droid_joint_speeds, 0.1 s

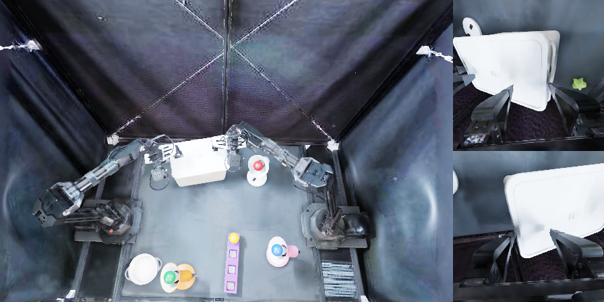R joints -36 27 -30 11 74 -136, 289 13 193, 2 35 -94, -16 93 34, 62. L joints 50 -19 30 -15 54 136, 240 214 204, 17 -43 -89, -13 88 -45, 62. Camera -219 6 1230, 44 -1 -90, 2 -100 3

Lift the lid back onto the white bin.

[0.01, 0.02, -0.04, 0.00, 0.05, 0.03, 0.00, 0.04, -0.01, 0.05, -0.05, -0.03, 0.07, 0.02]
